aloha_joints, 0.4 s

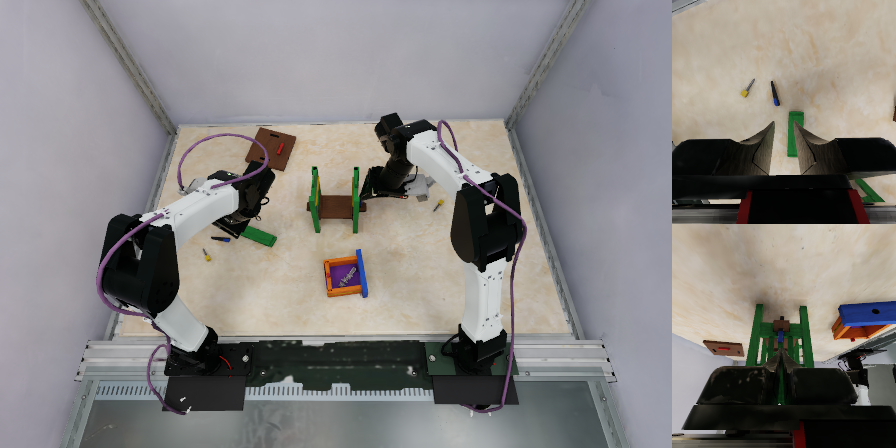R joints 22 119 103 -66 -13 112, 387 -75 109, 0 26 -96, -100 0 0, 0. L joints -21 99 67 -57 -44 -90, 320 281 84, 26 62 -74, 94 -35 3, 29. Camera -108 -19 862, 48 3 -88, 0 -100 -3
[-0.369, 1.721, 1.175, -0.989, -0.760, -1.570, 0.33, 0.382, 2.085, 1.795, -1.159, -0.229, 1.960, 0.00]

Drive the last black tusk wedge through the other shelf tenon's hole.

[-0.277, 1.785, 1.190, -1.015, -0.714, -1.648, 0.33, 0.382, 2.085, 1.795, -1.159, -0.229, 1.960, 0.00]
